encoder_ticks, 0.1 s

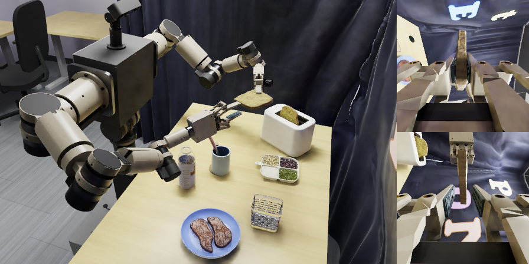R joints -10 63 151 95 -75 -48 -126, 507 -70 411, 62 77 14, -18 -4 98, 29. L joints -145 -92 117 -74 -91 53 -29, 561 43 423, 18 -98 5, -12 3 99, 13. Camera 706 -1010 968, -28 78 -56, 94 34 0
1934,2761,3772,3126,1197,1504,614,29,394,1000,3380,1202,1011,2651,1723,13

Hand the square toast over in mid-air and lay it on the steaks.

1934,2848,3800,3029,1228,1533,607,27,394,1000,3380,1202,1011,2651,1723,10
